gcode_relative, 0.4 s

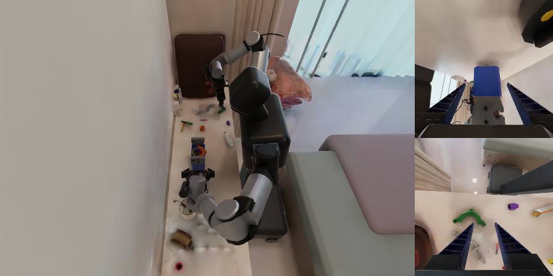R 143 -420 70, -25 10 -96, -10 99 13, 53. L 286 75 74, 2 -72 -70, 100 3 0, 103. Camera 231 654 1118, 1 -61 -79, -100 -1 0

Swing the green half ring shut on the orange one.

T1 G91 G1 X-5.7 Y-25.9 Z-4.3 A-5.9 B0.2 C-9.3 S55.2
T2 G91 G1 X0.0 Y0.0 Z0.0 A0.0 B0.0 C0.0 S103.4
